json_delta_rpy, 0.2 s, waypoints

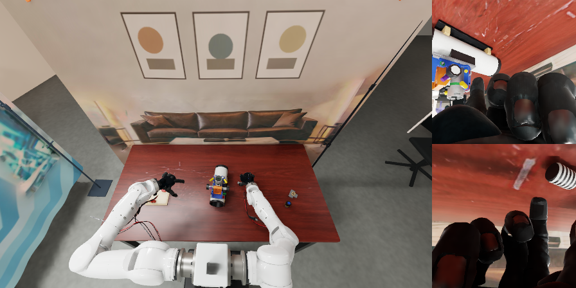R 583 -174 29, 9 48 -87, -97 26 4, 29, tips -54 -135 168, -26 -169 162, -30 -151 102, -14 -149 95, -2 -130 70. L 412 254 247, -14 -40 -90, 94 -34 0, 73, tips -57 112 204, -35 196 198, -1 133 118, 2 131 100, 14 126 83. Camera -71 -30 1282, 63 4 -77, 4 -100 -2

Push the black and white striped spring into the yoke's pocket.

{"right": {"position": {"x": -0.9, "y": 1.2, "z": -6.7}, "rotation": {"roll": -0.3, "pitch": 0.4, "yaw": -0.3}, "little": {"little_x": -0.1, "little_y": 0.0, "little_z": -0.2}}, "left": {"position": {"x": 0.1, "y": 0.0, "z": 0.3}, "grip": 0.81, "index": {"index_x": 0.7, "index_y": -0.8, "index_z": 0.0}, "ring": {"ring_x": -0.1, "ring_y": 0.0, "ring_z": -0.1}, "little": {"little_x": 0.1, "little_y": -0.1, "little_z": 0.2}}}
